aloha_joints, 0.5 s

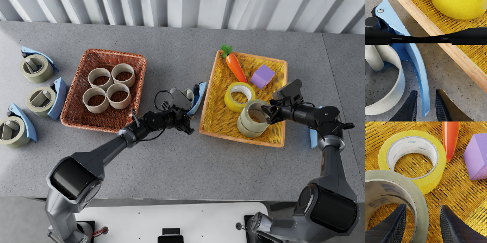R joints -26 92 -64 46 53 -84, 382 -340 111, 58 39 -72, 56 -83 0, 34. L joints -39 115 -75 -60 15 64, 386 -72 43, 46 -60 -65, -78 -63 3, 20. Camera -2 -1 868, 40 -5 -92, -4 -100 4
[-0.672, 2.010, -1.306, -1.044, 0.259, 1.110, 0.20, -0.450, 1.599, -1.121, 0.797, 0.920, -1.470, 0.34]

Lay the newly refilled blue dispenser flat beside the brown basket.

[-0.673, 2.009, -1.307, -1.044, 0.259, 1.107, 0.00, -0.453, 1.601, -1.124, 0.797, 0.923, -1.472, 0.06]
